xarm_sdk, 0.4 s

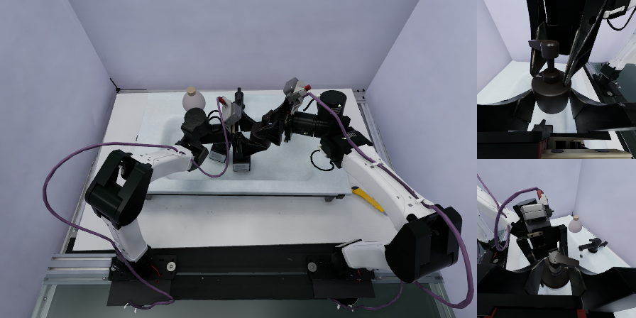R 334 -56 293, 36 92 -14, 93 -37 -4, 47. L 331 -62 242, 4 -99 12, -100 -4 2, 67. Camera -112 12 854, 51 0 -86, 0 -100 0
right.set_servo_cartesian([334.1, -56.4, 292.9, -164.5, -81.9, 53.2])
right.set_gripper_position(424)
left.set_servo_cartesian([331.1, -61.7, 241.7, 10.0, -82.8, 82.1])
left.set_gripper_position(602)

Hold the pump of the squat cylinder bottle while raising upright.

right.set_servo_cartesian([343.4, -52.4, 287.8, -149.4, -82.8, 36.0])
right.set_gripper_position(426)
left.set_servo_cartesian([335.6, -57.8, 241.8, 13.5, -82.9, 80.1])
left.set_gripper_position(475)
